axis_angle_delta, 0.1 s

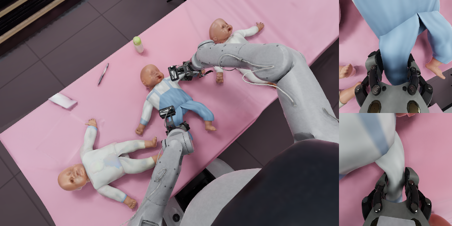R 548 -296 21, 29 30 -91, 91 -38 16, 41. L 340 -104 55, 34 -32 -89, -35 -92 19, 63. Camera 239 29 924, 20 -15 -97, -62 -79 0

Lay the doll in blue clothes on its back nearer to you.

right position: 0.0 0.0 0.0; rotation: 1.00 -0.01 0.01 0.1; gripper: 0.0
left position: 0.0 0.0 0.0; gripper: 3.0
